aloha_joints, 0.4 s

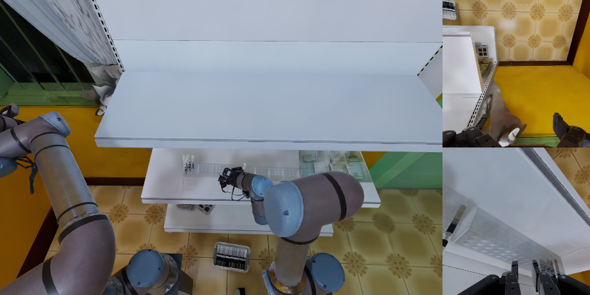R joints 106 -72 143 -204 -69 -18, 426 51 660, 53 51 -67, -69 73 2, 22. L joints 128 -96 93 -110 -106 36, 387 683 992, 48 1 -88, 1 100 2, 88. Camera -109 29 1656, 57 3 -82, 2 -100 -2
[2.241, -1.680, 1.622, -1.915, -1.856, 0.633, 1.00, 1.844, -1.249, 2.489, -3.565, -1.210, -0.319, 0.25]

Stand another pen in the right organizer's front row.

[2.241, -1.680, 1.622, -1.915, -1.856, 0.633, 1.00, 2.173, -1.058, 2.132, -3.473, -1.479, -0.033, 0.25]
